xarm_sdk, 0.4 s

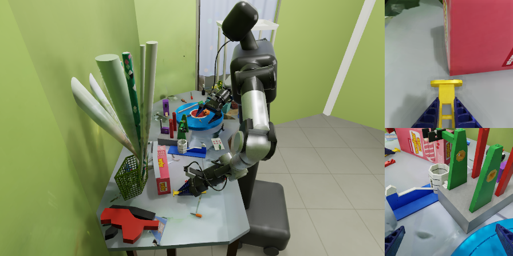R 236 -66 128, 51 78 -37, 84 -54 2, 103. L 266 421 8, 84 23 -49, 27 -96 1, 17. Camera 58 1124 886, 17 -81 -57, -98 -20 0
right.set_servo_cartesian([235.7, -66.1, 128.3, 176.4, -68.0, 60.7])
right.set_gripper_position(850)
left.set_servo_cartesian([266.1, 421.0, 8.5, 179.3, -60.7, 16.4])
left.set_gripper_position(143)

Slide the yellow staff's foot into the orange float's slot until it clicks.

right.set_servo_cartesian([235.7, -66.1, 128.3, 176.5, -68.0, 60.6])
left.set_servo_cartesian([265.8, 420.5, 57.9, 179.3, -60.6, 16.4])
left.set_gripper_position(0)
